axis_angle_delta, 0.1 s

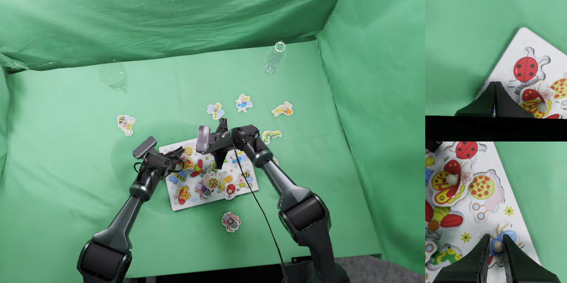R 431 -17 25, 9 42 -90, 98 -21 0, 11. L 372 134 20, 0 -2 -100, 60 -80 2, 0. Camera 251 -7 1037, 19 -2 -98, -10 -100 0

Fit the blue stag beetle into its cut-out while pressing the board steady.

right position: 0.0 0.0 0.1; gripper: 2.8
left position: -0.1 0.3 -0.8; rotation: 0.69 0.51 -0.51 1.2
